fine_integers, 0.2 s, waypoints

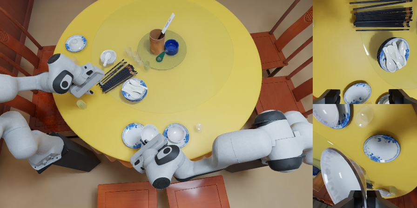R -15 67 249, 70 29 -66, -59 76 -28, 5. L 286 354 269, -7 -41 -91, 57 -76 31, 58. Camera -225 -5 1264, 39 2 -92, 1 -100 -1
-1531,6737,24926,-8694,21142,113,482,28622,35407,26927,26210,8029,-2636,5785

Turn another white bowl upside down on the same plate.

-1470,1738,29926,-5746,20981,1051,0,24683,30358,30927,25748,5396,-2888,5932
